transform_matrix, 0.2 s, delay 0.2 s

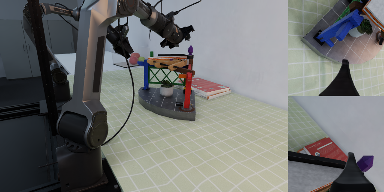R 493 23 277, 82 50 -29, 57 -65 50, 44. L 304 173 217, 53 -47 -70, -7 -85 52, 49. Camera -46 -676 337, 42 84 -34, 89 -45 0
right matrix: -0.064 0.575 0.816 0.493 0.570 -0.650 0.502 0.023 0.819 0.498 -0.286 0.277; gripper: 0.044
left matrix: 0.844 -0.071 0.531 0.304 0.225 -0.853 -0.471 0.173 0.486 0.517 -0.704 0.217; gripper: 0.049

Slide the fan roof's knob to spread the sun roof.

right matrix: -0.066 0.612 0.788 0.486 0.729 -0.510 0.457 -0.004 0.682 0.605 -0.412 0.261; gripper: 0.045
left matrix: 0.828 -0.100 0.551 0.303 0.195 -0.871 -0.451 0.176 0.525 0.480 -0.702 0.217; gripper: 0.050
